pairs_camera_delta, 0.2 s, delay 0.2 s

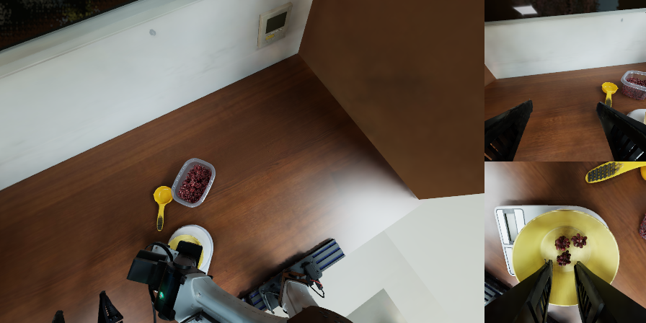R -165 289 581, -18 24 95, 26 -92 29, 29. L -384 351 459, -41 -83 38, 91 -36 20, 96. Camera 718, 0 -30 -95

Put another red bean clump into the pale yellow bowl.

R: position x=-3 y=-8 z=-18 rotation rx=-0.1 ry=+0.1 rz=-0.5 grip=+1 | L: position x=+0 y=+0 z=+0 rotation rx=+0.1 ry=+0.0 rz=+0.1 grip=+1
